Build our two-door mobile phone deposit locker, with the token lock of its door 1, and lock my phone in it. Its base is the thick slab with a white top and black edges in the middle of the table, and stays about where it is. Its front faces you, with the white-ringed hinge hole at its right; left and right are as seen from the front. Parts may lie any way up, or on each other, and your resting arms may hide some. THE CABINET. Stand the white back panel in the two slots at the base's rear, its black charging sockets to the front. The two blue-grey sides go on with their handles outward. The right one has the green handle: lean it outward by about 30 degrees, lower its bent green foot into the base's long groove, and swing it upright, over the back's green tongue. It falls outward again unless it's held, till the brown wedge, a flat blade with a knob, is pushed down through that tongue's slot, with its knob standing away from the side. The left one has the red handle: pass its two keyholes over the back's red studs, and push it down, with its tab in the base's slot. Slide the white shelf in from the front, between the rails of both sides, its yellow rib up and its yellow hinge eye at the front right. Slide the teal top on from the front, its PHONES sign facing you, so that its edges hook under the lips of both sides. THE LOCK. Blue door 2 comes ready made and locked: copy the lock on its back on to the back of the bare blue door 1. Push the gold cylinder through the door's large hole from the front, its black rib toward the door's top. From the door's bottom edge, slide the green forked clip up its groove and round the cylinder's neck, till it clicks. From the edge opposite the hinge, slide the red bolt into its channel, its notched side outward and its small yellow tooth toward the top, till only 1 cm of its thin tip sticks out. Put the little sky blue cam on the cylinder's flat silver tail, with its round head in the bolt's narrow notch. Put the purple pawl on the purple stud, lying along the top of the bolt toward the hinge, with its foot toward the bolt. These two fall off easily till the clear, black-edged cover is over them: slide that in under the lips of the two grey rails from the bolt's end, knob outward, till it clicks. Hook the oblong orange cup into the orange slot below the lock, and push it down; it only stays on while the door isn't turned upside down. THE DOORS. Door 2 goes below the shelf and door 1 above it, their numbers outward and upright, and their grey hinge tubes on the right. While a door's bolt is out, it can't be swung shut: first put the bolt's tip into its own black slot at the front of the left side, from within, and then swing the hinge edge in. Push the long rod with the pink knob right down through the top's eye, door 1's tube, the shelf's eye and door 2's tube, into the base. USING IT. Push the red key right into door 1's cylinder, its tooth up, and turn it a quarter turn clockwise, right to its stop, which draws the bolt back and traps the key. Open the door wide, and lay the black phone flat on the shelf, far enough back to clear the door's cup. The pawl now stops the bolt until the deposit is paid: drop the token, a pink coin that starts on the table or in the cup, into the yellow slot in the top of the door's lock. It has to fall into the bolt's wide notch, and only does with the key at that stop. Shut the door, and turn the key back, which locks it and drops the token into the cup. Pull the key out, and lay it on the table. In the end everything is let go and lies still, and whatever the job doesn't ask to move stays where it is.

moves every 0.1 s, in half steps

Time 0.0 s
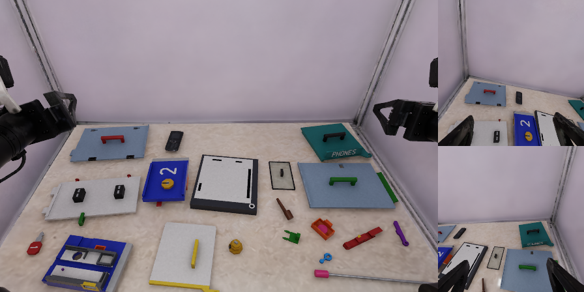C541 R591579371482527595598515514094 L417573365501518598595470505094

R490508498491498500460 L504508500493502503460
R479516497481496502460 L506516499486504507460
R463526491467492500470 L513526499475508514470
R456524487459492502494 L516526497468512517494
R455516484455494499500 L520522491466516516500
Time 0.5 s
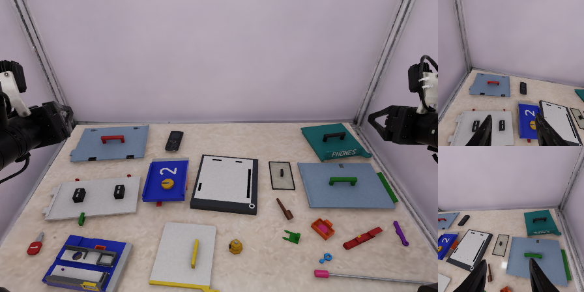C541 R584586371477543587597517518050 L418579366501531595597477507051

R457522478452498496500 L521524488462518518500
R458532476447498492500 L522532485458518520500
R459536473448500487500 L520538486457518520500
R462534471449500484500 L519538484456518519500
R462534471449500480500 L520540482453520518500
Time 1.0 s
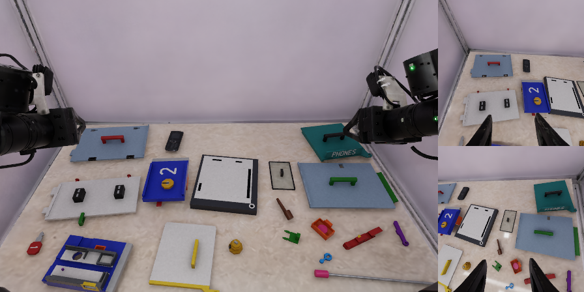C541 R572593369475571566597516519050 L422587366504556583599489503050

R464534470451500476500 L519536480455520517500
R464534470451500472500 L519534480454520515500
R468532469455500470500 L518538478454518515500
R473528471461500470500 L517534479453518513500
R490516474473502475500 L511522481467514509500
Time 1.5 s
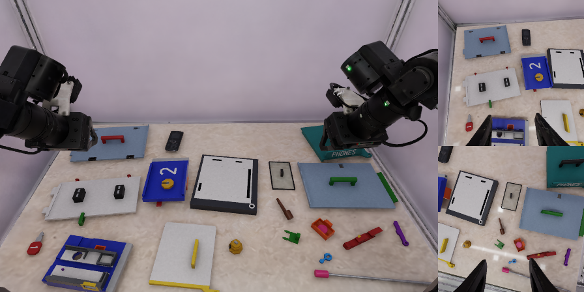C541 R562601366485590542598506521050 L426595365505578562600498495050

R498508477481504478500 L510520480467512509500
R505498482487504482500 L509518481468512508500
R503494488491504486500 L508512485472510506500
R505492491493504490500 L509512487474510506500
R510490493497504493500 L506512484476508505500
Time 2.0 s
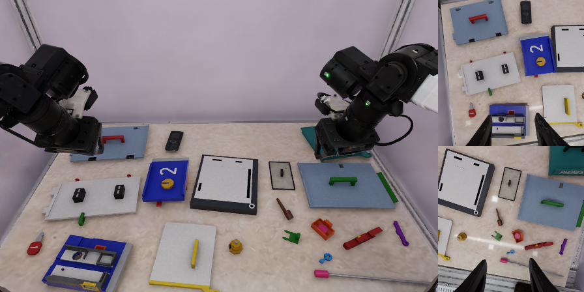C541 R560604364493594533598500521050 L428600364503589546600502491050

R509486496500504496500 L506506484478508504500
R510484498 L505504487481508502500
R508484498 L505504487481508502500
R508484498 L505504487481508502500
R506486499 L502498490487506501500
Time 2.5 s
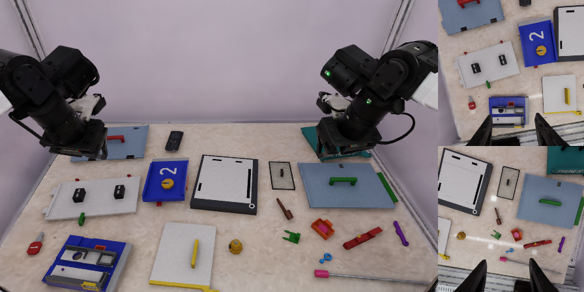C541 R561603364494594534598499520050 L430603363502594535599503487050

R504492498 L501494493491504500500
L498490492
L497486495
L496488497
L496488497
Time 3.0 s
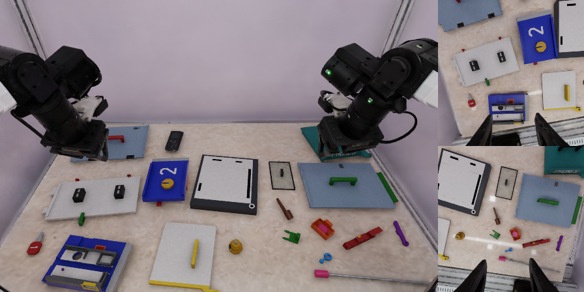C541 R561602363495594534598498520050 L430603362502595532599502486050

L497490499
L497494499
hold
hold
hold
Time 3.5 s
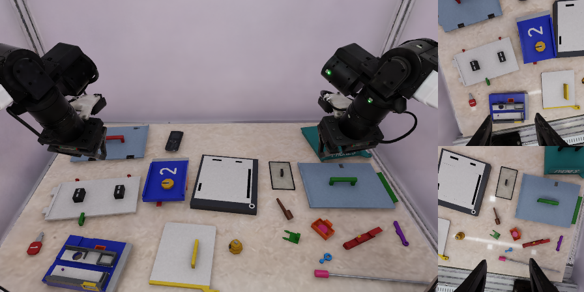C541 R561602363495594534598498520050 L430602362503595532599502486050

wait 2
L486520507500496500495
L469540514498492501495
L455562521496490502500
L450574526496488502500
L452572529500490500500
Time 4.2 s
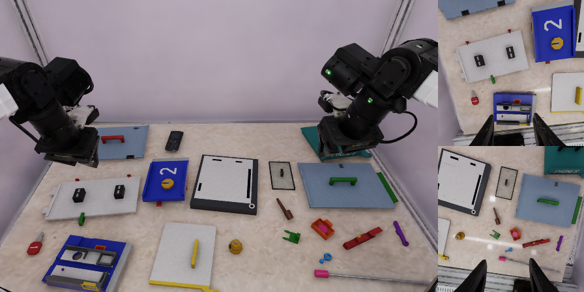C541 R561602363495594534598498520050 L422612363499596526600503493046

L454568533504490498500
L454570535505492497500
L455570536505492497500
L470552530505496497500
L471552531505494497500
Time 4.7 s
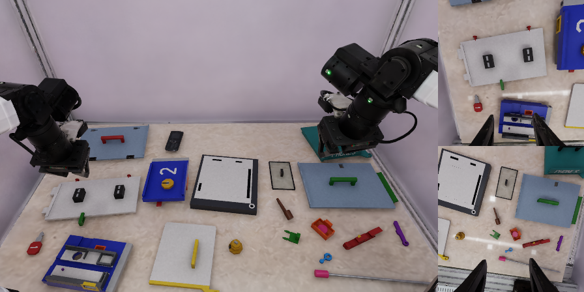C541 R561602363495594534598498520050 L412624368497597525600503500046

L466560531504494498500
L455578532499492498500
L465566523500494500500
L466564527500494500500
L464562528502494499500
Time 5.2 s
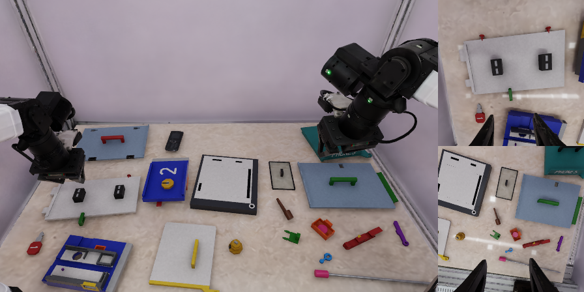C541 R561602363495594534598498520050 L404634372496597523600503506046

L456568529501492497500
L462562522499492498500
L474558519
L484548518504498498500
L487548515
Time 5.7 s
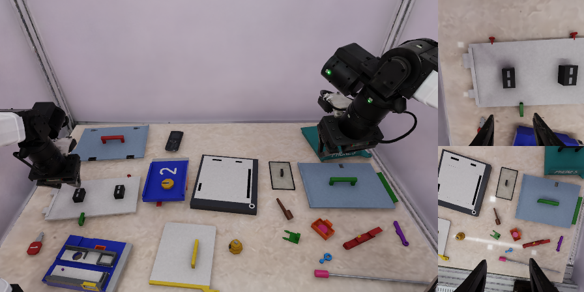C541 R561602363495594534598498520050 L397644376495597522599503512046

L486548513502498499500
L493536508
L496532506
L500530504
L501532502
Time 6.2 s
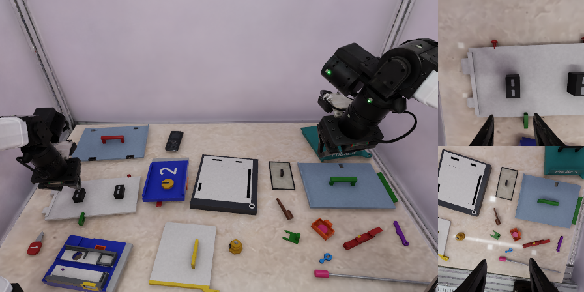C541 R561602363495594534598498520050 L396648378495597523599503512046

L500534500
L502534499
L502534499
L502528499
L501522497
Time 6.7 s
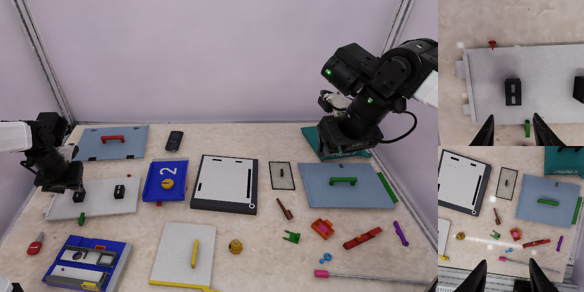C541 R561602363495594534598498520050 L396652379495597522599503512046

L502516495
L502514495
L501514493
L503514492
L503512492
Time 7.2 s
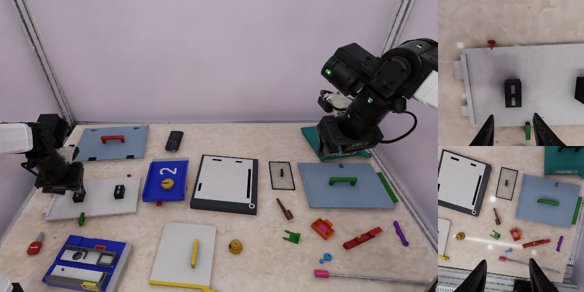C541 R561602363495594534598498520050 L396653378495597522599502512046

L502508495
L500502500
hold
hold
hold
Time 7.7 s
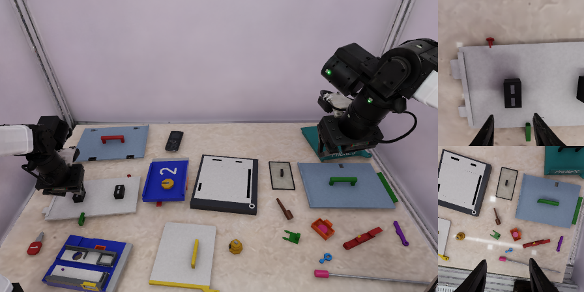C541 R561602363495594534598498520050 L396654378495597522599502512046

hold
L499510503
L500520504
L500522504
L500526504
L500524504
L499522507
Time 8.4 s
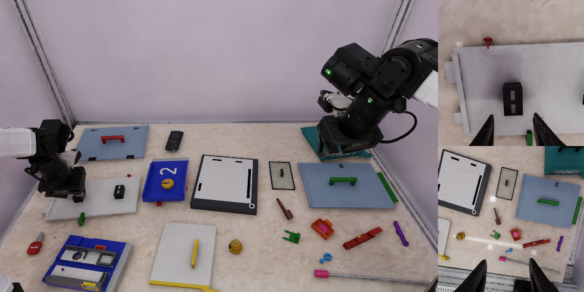C541 R561602363495594534598498520050 L396657379495597522599502512046

L499522507
L499522507
L499522507
L500518504
L499512503
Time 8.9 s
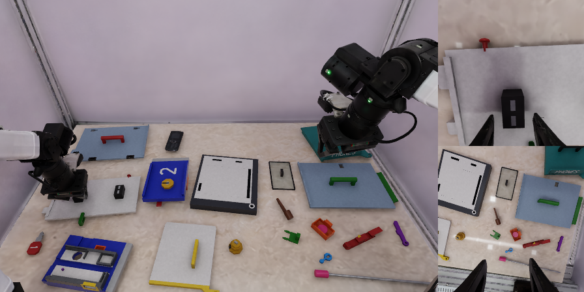C541 R561602363495594534598498520050 L396661380495597523599502512046

L500508500
L500506500
L500506500
L499506498
L499504498
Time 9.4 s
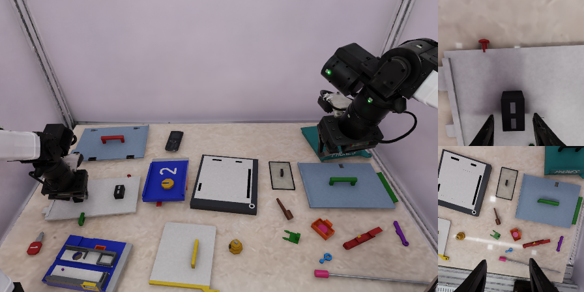C541 R561602363495594534598498520050 L396661380495597523599502512046

hold
hold
hold
L500500500499498498460
L500500500499498498460
L500500500500498500469
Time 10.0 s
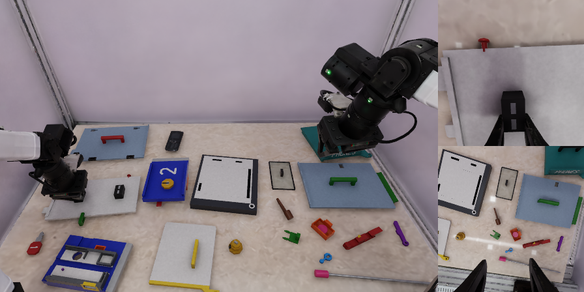C541 R561602363495594534598498520050 L396661380495597523599502512024

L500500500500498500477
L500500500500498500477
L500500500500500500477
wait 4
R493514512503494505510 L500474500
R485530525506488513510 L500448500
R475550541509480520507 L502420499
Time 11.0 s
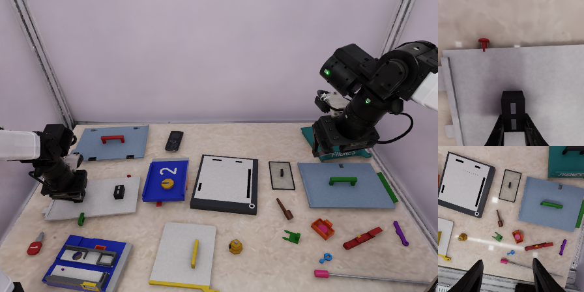C541 R559604365492594534597501522059 L396661379495598521599502512024

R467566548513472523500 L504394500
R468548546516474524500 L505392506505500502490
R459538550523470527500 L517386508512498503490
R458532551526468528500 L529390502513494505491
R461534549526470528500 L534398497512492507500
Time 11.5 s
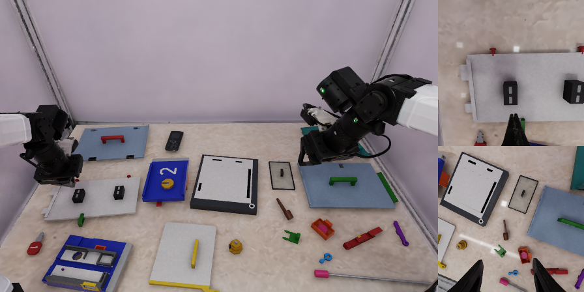C541 R555617372477590536593510536059 L397646380495597523599501514000

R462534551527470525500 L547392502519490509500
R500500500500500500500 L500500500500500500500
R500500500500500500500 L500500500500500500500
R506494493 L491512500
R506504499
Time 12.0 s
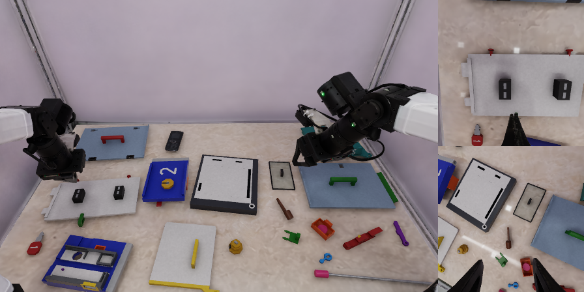C541 R552619375470588538590513541059 L399643380494597524599502516000

R505508497 L508490503
R506508499 L508490503
R506508499 L496504495503508501540
R505508497 L484516490500510500540
R505508497 L484518490500510500536
R505508497 L484520494500508500507
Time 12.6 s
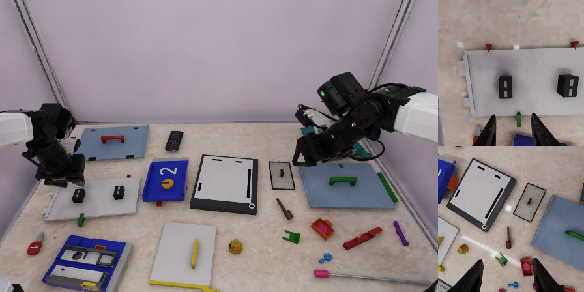C541 R552619375470588538590513541059 L398646379495597522599502512043

R505508497 L485518505504506500500
R505508497 L488522508504504500500
R503506496 L489526505
R504504498 L492520506
L494520507
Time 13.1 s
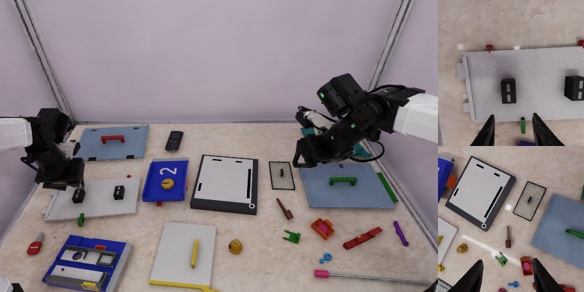C541 R553620375471588537591513540059 L397649379495597523599502511044

L494520507
L494524507
L494526505
L494522505
L494514505
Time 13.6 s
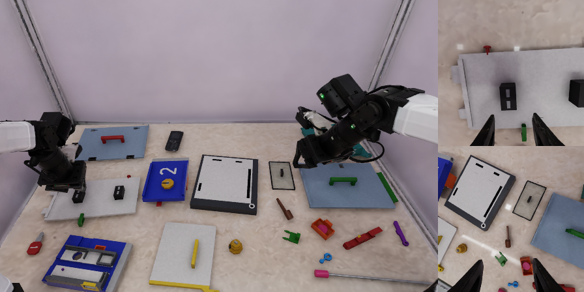C541 R553620375471588537591513540059 L397652380495597523599502510044

L495508503
L495506503
L494506501
L496506500
L495506498
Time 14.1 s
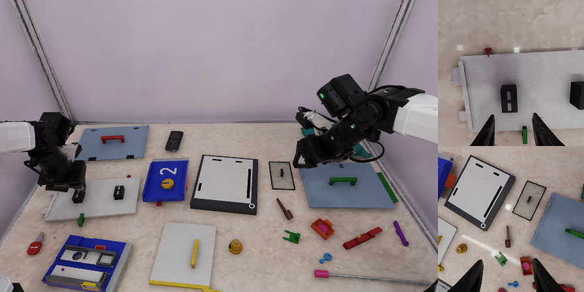C541 R553620375471588537591513540059 L397653380495597524599502511044

L497506499
L499504498
hold
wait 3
L497512504
L496520506499498498500
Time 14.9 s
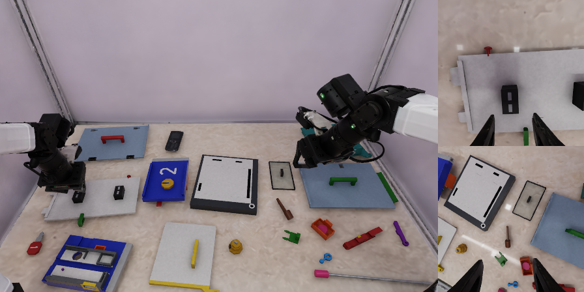C541 R553620375471588537591513540059 L396654380495597524599502511044

L496522506
L498524505
L499520507
L499518507
L500518509
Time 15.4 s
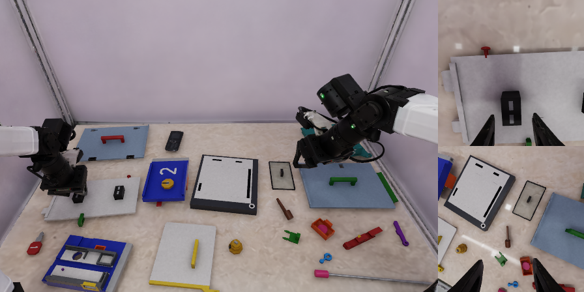C541 R553620375471588537591513540059 L396658381496597523599502511044

L499518507
L499518507
L501514506
L500510504
L500504504
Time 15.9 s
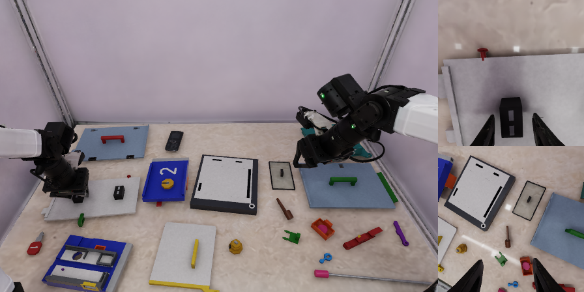C541 R553620375471588538591513540059 L396661382496597523599502511044

hold
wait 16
L497504499498500501500
L495510498496498502500
L495508498
L496506500
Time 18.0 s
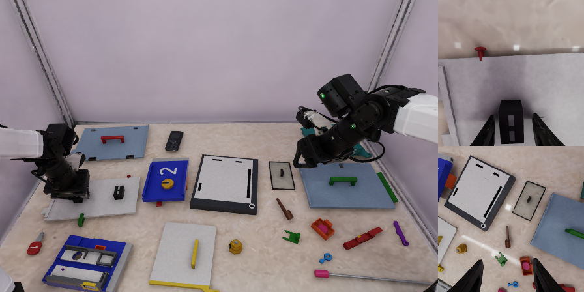C541 R553620375471588538591513540059 L396663382496598521599502511044

L495498503
L495496503
L495496503
L495496503
L496496502
L496496502
L496496502
L497496504
L499496503
L499496503
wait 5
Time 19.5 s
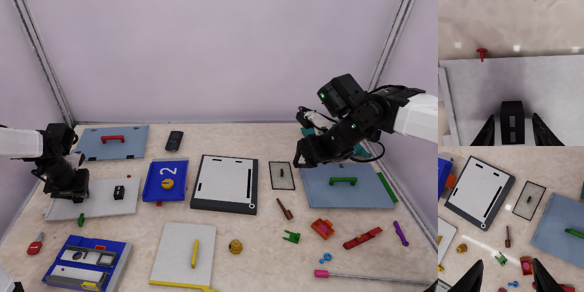C541 R553620375471588538591513540059 L396662382496598522599502512044

hold
hold
L499500498500500500460
L499500498500500500460
L500500500500500500471
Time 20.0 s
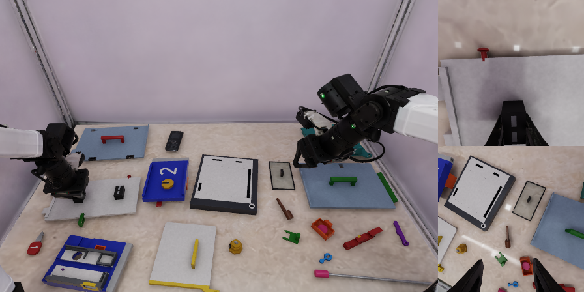C541 R553620375471588538591513540059 L396662382496598521599502512024

L500500500500500500477
L500500500502500499477
L500500500502500499477
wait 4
L500474500
L502448499
L504418500
L508392503
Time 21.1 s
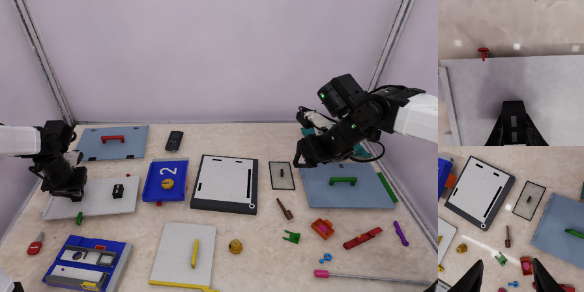C541 R553620375471588538591513540059 L395658382496598521599502512024

L509402505
L519408498505498502490
L532418489504496505490
L537420489505494506490
L550408499514492507490
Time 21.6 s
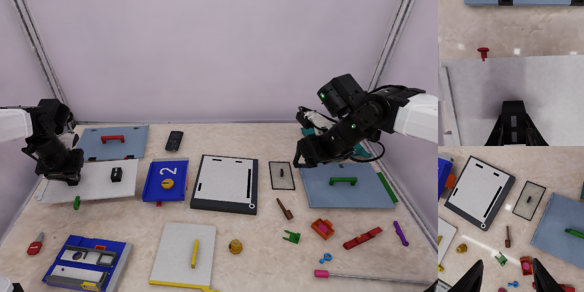C541 R553620375471588538591513540059 L398643383494597525599503514024

L554402503521490508490
L556402502524486509490
L542422500519488509490
L542424505525484506490
L543424506529480506490
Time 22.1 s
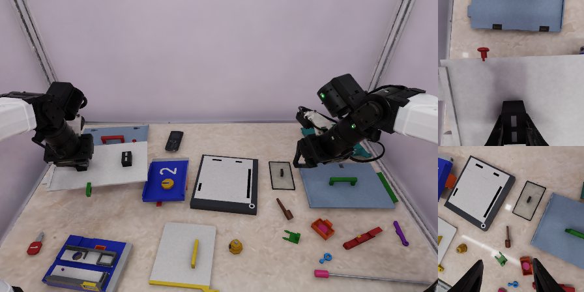C541 R553620375471588538591513540059 L407630383489593536598504520024

L547422507533480504490
L560414514541480503490
L561408522548476499490
L546422527544478499490
L552422535550478494490
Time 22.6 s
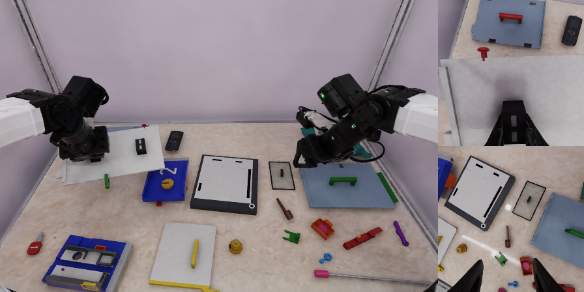C541 R553620375471588538591513540059 L419621383484585550596501528024

L554420541553476491490
L569420547559474485490
L582422548564474481490
L583428550564472477490
L579436551562472473490
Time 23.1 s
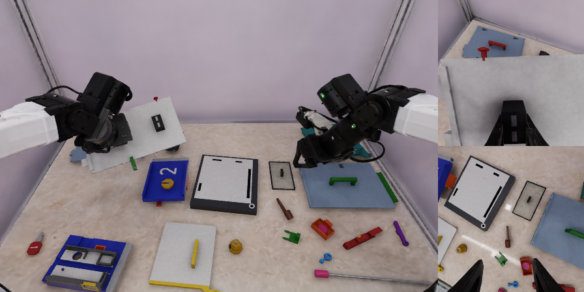C541 R553620375471588538591513540059 L433611389484569571592484536024

L581452550559472470490
L584466551555472467490
L589480549552474465490
L590482546551474463490
L591480543551476458490
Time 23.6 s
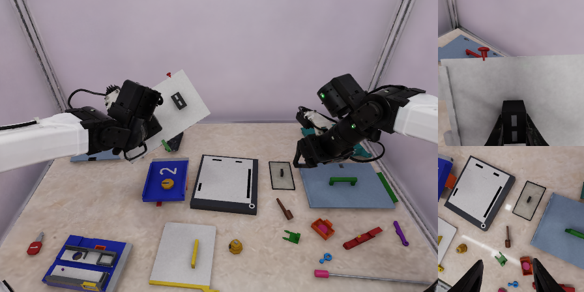C541 R553620375471588538591513540059 L449609396486550585582458538024

L592480541550476457490
L567480530539480466490
L569480529538482464490
L572476530539482460490
L563470526537484465490
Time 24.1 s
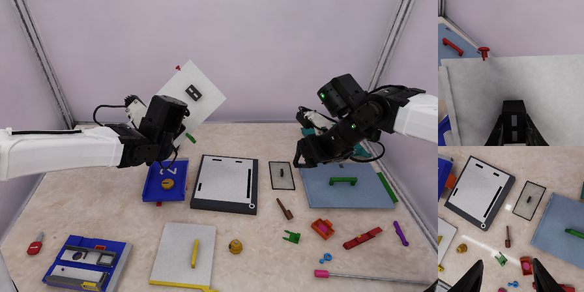C541 R553620375471588538591513540059 L462612402486537592570438536024

L576474526537486461490
L581476526537486456490
L568470523534488460490
L576480522533490458490
L579488518532490456490
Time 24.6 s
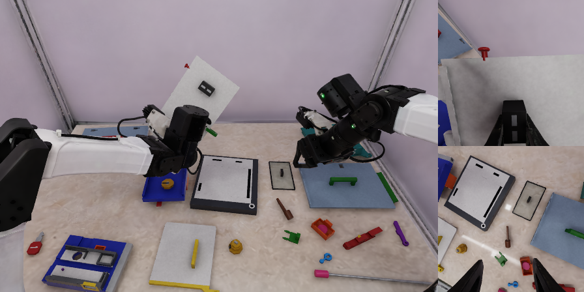C541 R553620375471588538591513540059 L474615407487527595555422529024

L570482518530490460490
L579494518531490457490
L580502515530490455490
L569496514529492458490
L574508512528494456490
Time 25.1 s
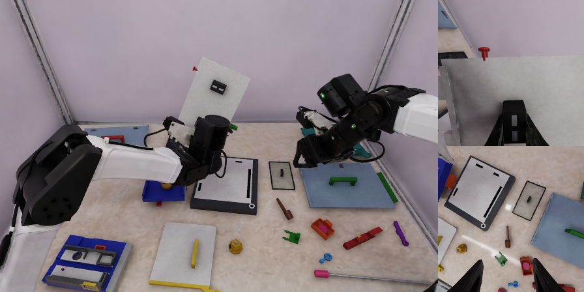C541 R553620375471588538591513540059 L487620411488517598537409520024

L576512511527494454490
L569502512526494457490
L575514509525496455490
L571522504523498456490
L563516503523498459490
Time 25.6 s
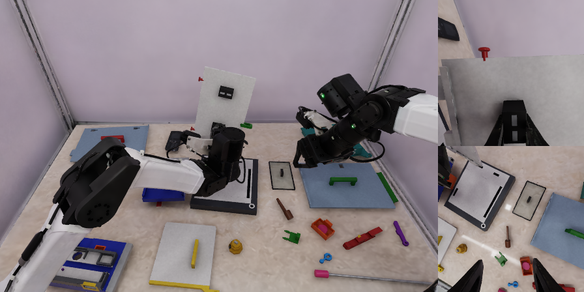C541 R553620375471588538591513540059 L499627416488508599516402510024

L555524499519500465490
L541522494515500471490
L537516494513500476490
L532512494512500479490
L529510491510500484490
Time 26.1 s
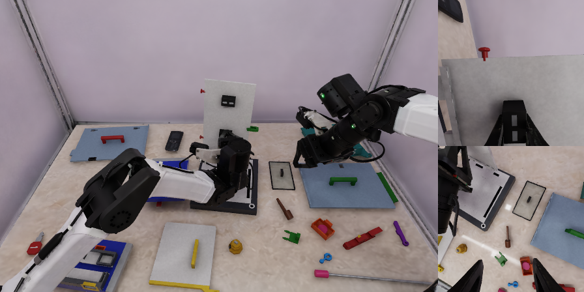C541 R553620375471588538591513540059 L504634417488504599504400505024

L523510487507502488490
L522508485507502490490
L520508486506502493490
L520514486506502493490
L520520486505502496490
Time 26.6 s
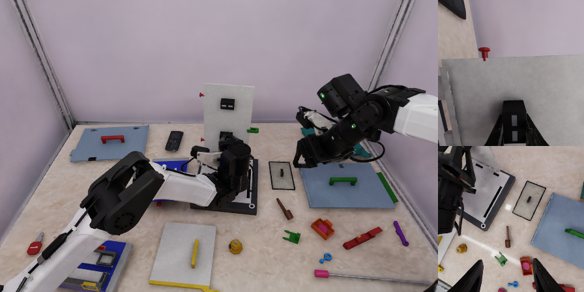C541 R553620375471588538591513540059 L504636418488503599501400503024

L520516486505502496490
L520506486503502496490
L520498486505502496490
L520494486505502496490
L520494486505502496490
